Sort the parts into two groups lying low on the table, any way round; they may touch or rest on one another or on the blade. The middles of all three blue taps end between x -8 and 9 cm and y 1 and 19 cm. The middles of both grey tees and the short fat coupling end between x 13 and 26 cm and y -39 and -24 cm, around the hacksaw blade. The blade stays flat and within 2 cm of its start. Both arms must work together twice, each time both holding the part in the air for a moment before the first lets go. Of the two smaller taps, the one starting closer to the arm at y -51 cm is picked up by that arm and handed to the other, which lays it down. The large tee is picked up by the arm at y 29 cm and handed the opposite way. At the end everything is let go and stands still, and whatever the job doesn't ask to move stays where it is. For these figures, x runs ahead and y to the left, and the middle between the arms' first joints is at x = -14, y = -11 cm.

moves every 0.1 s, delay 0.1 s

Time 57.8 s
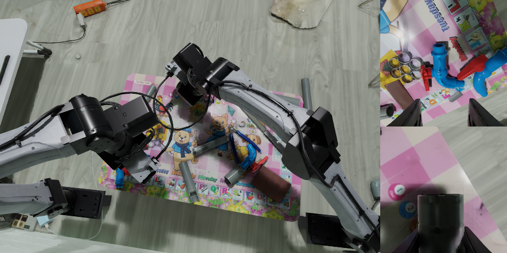C573 R488678333467590528564500577035 L454652277500600500433500426041

R502503497
R502502498 L501500500500500500512
R502502497 L500500500500500500511
R501502497 L500500500500500500506
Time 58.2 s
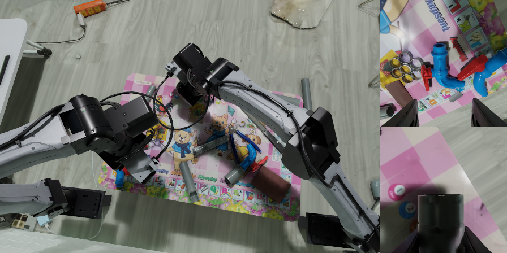C573 R488678333467590528564500577035 L455652277500600500433500426050

R501502498
R502502498
R502502498
R502499498 L507501499500496500500
R502496498 L513501498501493500500
R502484498500500500490 L532501494502482498500
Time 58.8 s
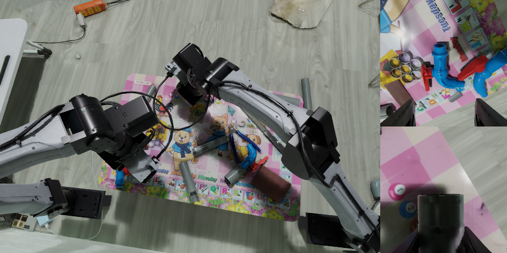C573 R488678333467590528564500577035 L455652278500600500435500424052

R502472498502501502490 L548502491503472497500
R507457499504498503490 L566502487504461496500
R512442498505496503490 L574503488504452495500
R530436495505486499490 L577504489504446494500
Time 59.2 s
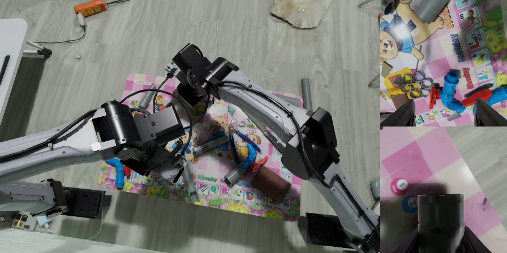C573 R489677331469591526564500577035 L471653274502600501456502410052

R545432496505477497490 L577504489504443493500
R565442494503466494490 L576503490504441492500
R582456496501459493490 L576503489503441492500
R592469493499453495490 L570504489501443493500
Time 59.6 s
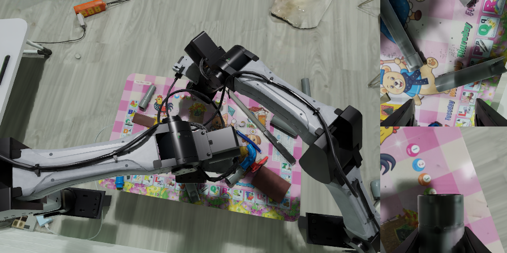C573 R500666328469593519546497589035 L499654269510599504506504400052

R592476487498449498490 L563506489500445494500
R585477482498447504490 L545508492500454497500
R579475478499447510490 L530510494500462500500
R564479478501454513490 L510515498501474503500
